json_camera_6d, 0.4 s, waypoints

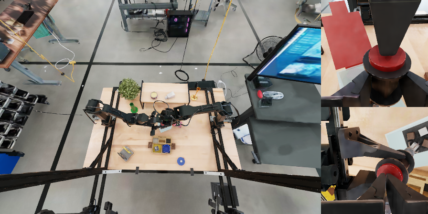R 19 117 876, -48 34 81, 87 22 43, 0. L 14 133 915, 93 17 31, -3 91 -42, 25. Camera 1037, 0 -42 -91
{"right": {"position": [0.019, 0.117, 0.876], "rotation": [0.031, -0.914, 0.405, 0.875, 0.221, 0.431], "gripper": 0.000}, "left": {"position": [0.014, 0.133, 0.915], "rotation": [0.354, -0.380, -0.854, -0.029, 0.909, -0.417], "gripper": 0.025}}

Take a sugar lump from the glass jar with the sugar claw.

{"right": {"position": [0.020, 0.113, 0.867], "rotation": [0.033, -0.913, 0.407, 0.869, 0.227, 0.440], "gripper": 0.000}, "left": {"position": [0.015, 0.136, 0.918], "rotation": [0.335, -0.391, -0.857, -0.024, 0.906, -0.422], "gripper": 0.011}}
